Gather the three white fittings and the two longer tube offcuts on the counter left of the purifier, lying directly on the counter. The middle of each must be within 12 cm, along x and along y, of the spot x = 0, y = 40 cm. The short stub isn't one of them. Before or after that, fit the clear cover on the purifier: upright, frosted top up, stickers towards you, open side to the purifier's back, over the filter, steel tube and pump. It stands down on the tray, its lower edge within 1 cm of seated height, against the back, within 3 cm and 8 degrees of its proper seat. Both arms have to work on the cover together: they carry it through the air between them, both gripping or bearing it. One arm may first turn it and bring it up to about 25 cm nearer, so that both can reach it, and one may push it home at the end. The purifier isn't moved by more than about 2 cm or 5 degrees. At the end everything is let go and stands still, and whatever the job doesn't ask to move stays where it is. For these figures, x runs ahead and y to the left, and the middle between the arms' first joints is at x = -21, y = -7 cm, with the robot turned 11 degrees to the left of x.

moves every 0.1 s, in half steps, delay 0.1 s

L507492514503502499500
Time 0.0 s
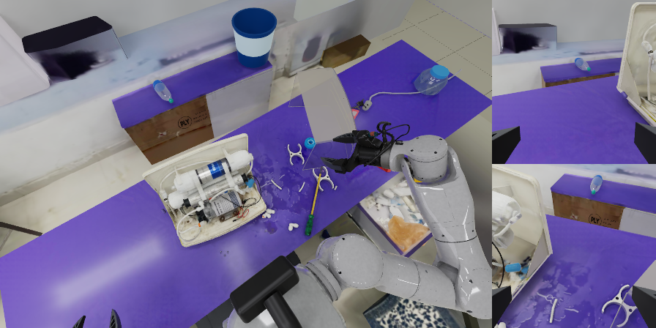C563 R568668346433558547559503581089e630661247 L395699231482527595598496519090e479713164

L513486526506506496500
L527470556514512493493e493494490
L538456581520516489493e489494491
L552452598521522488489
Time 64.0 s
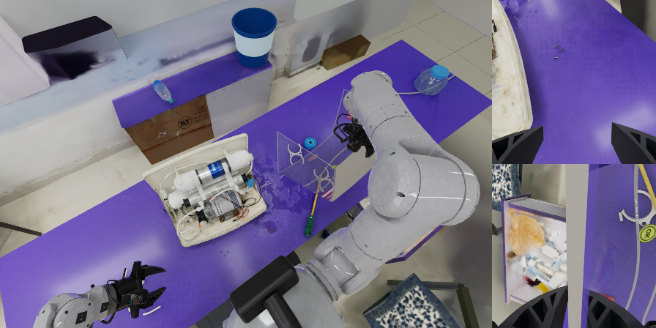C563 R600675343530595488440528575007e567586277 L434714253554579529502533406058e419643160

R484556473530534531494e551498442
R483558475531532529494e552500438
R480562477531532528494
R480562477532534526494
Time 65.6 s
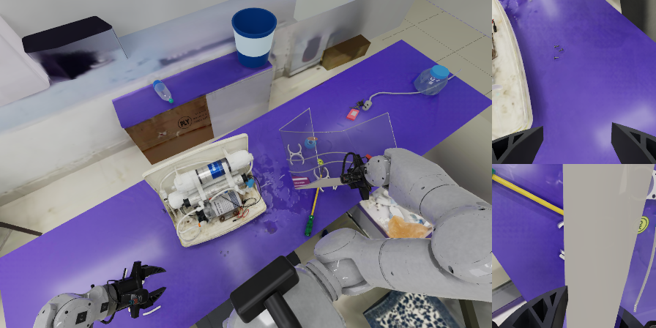C563 R594701334497596529487470595007e584588255 L434714253554579529502533406058e419643160

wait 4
R503514499
R505526498503502499494
R506544492
R507554490501504498494
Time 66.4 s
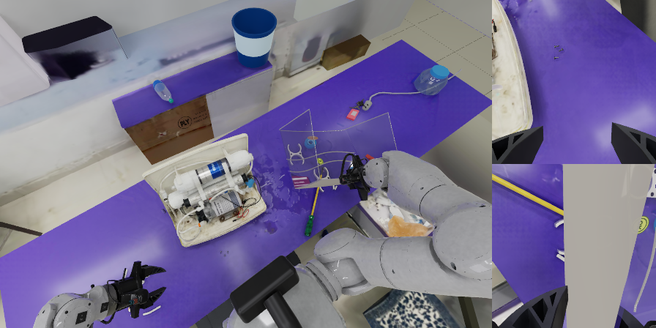C563 R595705334498595532487468594007e586588258 L434714253554579529502533406058e419643160

R506552487
R505546489
R499536493
R494528495
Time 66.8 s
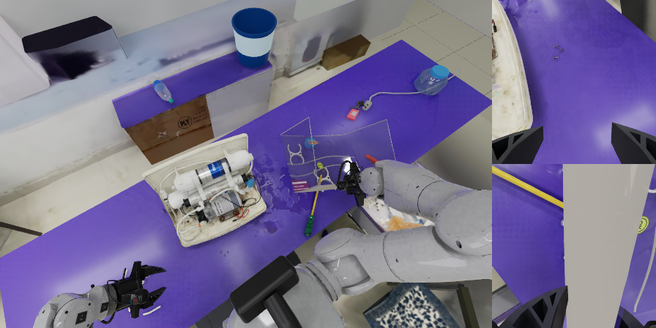C563 R596713333499595533489467594007e590590263 L434714253554579529502533406058e419643160

R487522494
R483522490
R478524490498500504494
R478524490
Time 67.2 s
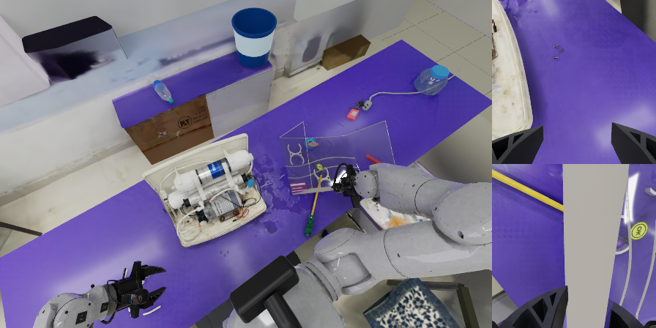C563 R594717333499594533489467594007e592591266 L434714253554579529502533406058e419643160

R481520489
R483518490497500503494
R488512492
R494508493
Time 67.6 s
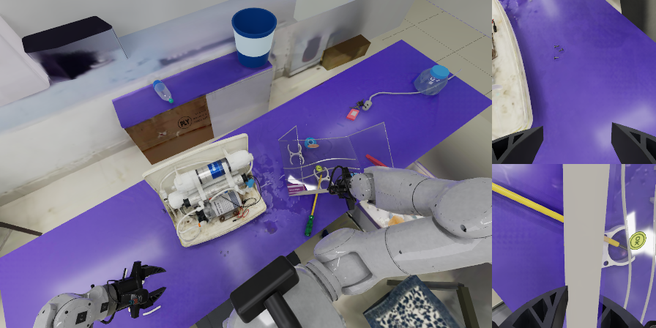C563 R591720332497594533490467594007e593592269 L434714253554579529502533406058e419643160

R498504495
R498504495
R498504495
R498504495
R498504495
R500502496
R499502497
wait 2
R503500493500494500494
R506500487500490500494
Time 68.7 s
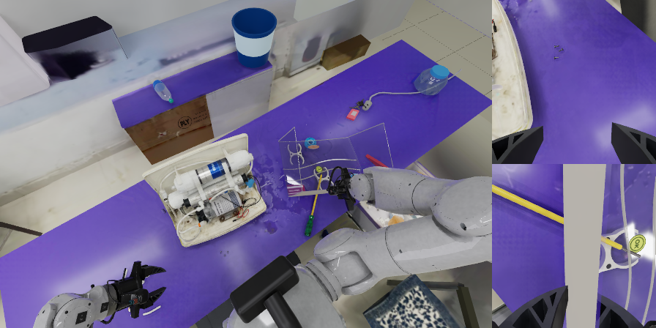C563 R591721331496595532487468594007e594592269 L434714253554579529502533406058e419643160

R506500492500496500514
R503502499
R501500503500500500513
R502498501
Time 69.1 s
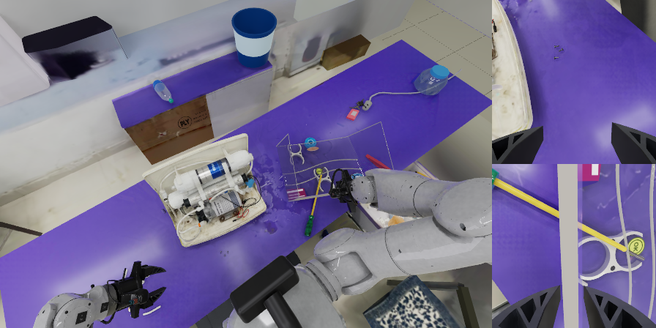C563 R591721330495595531486468594020e593592268 L434714253554579529502533406058e419643160

R502496501500500500518
R502496501500500500516
R501496503500500500508
R501498503
